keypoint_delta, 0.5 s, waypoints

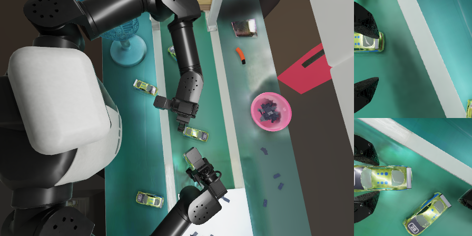R 86 889 -32, -15 97 21, 82 0 57, 51. L 36 890 182, 1 100 0, 31 0 95, 73. Camera 948, 0 98 21, 100 0 0

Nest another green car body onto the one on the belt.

R516497541531500510456500471 L447501548509499503511500493
